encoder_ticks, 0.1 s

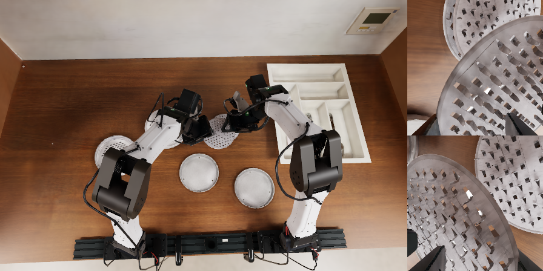R joints 13 119 90 -57 -33 3, 375 -72 92, -8 54 -84, 15 -82 -55, 42. L joints -26 111 77 -37 25 -42, 357 6 89, 7 -52 -85, 20 -83 52, 42. Camera 35 45 931, 36 -3 -93, -3 -100 2
2191,3404,3067,1396,1677,2079,42,1755,3308,2924,1630,2334,1574,42

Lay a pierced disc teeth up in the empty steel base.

2244,3349,2949,1464,1677,2142,41,1768,3219,2802,1662,2343,1592,42
